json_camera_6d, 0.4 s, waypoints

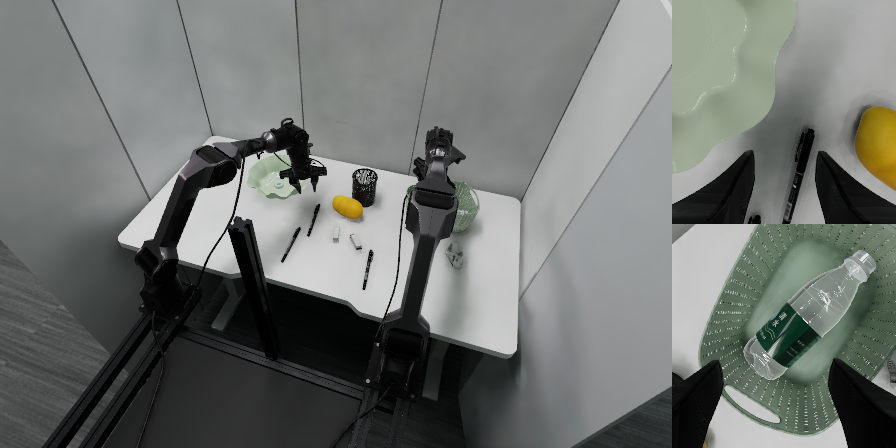R 287 -107 1187, 14 46 88, 61 66 -44, 71. L -93 -116 1280, 11 59 80, 99 -7 -8, 40. Camera 945, 0 -68 -74
{"right": {"position": [0.287, -0.107, 1.187], "rotation": [0.780, -0.596, 0.190, 0.611, 0.660, -0.438], "gripper": 0.071}, "left": {"position": [-0.093, -0.116, 1.280], "rotation": [-0.007, -0.806, 0.591, 0.994, -0.069, -0.083], "gripper": 0.040}}

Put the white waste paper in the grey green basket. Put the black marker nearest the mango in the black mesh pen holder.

{"right": {"position": [0.296, -0.075, 1.176], "rotation": [0.629, -0.704, 0.331, 0.768, 0.496, -0.405], "gripper": 0.071}, "left": {"position": [-0.066, -0.070, 1.296], "rotation": [0.182, -0.772, 0.609, 0.981, 0.099, -0.167], "gripper": 0.040}}
